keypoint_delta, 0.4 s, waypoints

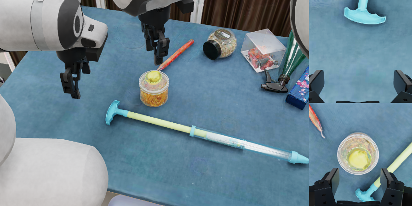R -2 542 618, 0 100 -1, 36 -1 -93, 52. L -197 609 571, 0 100 0, -15 0 -99, 85. Camera 722, 0 77 64, 100 0 0

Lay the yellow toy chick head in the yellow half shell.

done
